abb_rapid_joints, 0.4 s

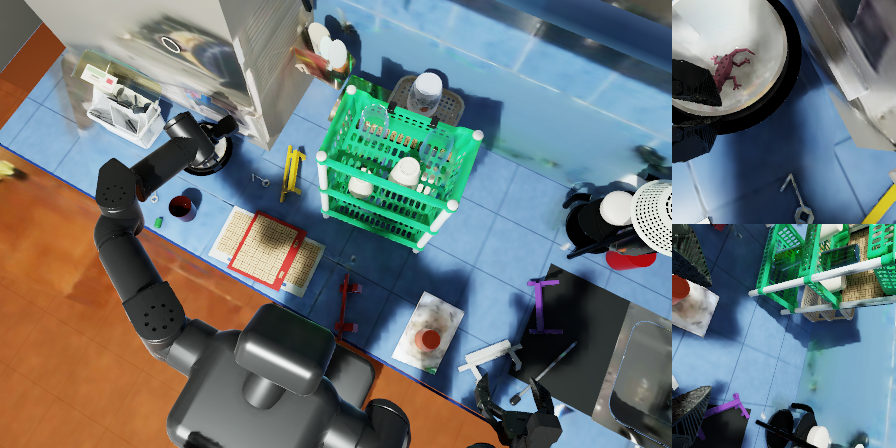R joints 23 -23 -71 -152 5 74 96, 264 -446 370, 76 29 -58, 36 -93 0, 95. L joints -75 63 -90 -72 50 62 -25, 462 544 79, 13 11 -99, -42 -89 -16, 11. Camera 124 -81 1435, 24 12 -96, 46 -89 0
T_ROB_R: MoveAbsJ [23.0,-23.1,-71.2,-151.9,5.3,74.4,95.8], vmax, fine, tool0;
T_ROB_R: g_MoveTo 94.6;
T_ROB_L: MoveAbsJ [-75.4,63.1,-89.8,-72.0,50.2,62.2,-24.9], vmax, fine, tool0;
T_ROB_L: g_MoveTo 11.5;

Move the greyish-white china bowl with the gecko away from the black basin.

T_ROB_L: MoveAbsJ [-75.4,63.1,-89.6,-72.7,50.4,63.2,-24.3], vmax, fine, tool0;
T_ROB_L: g_MoveTo 0.0;
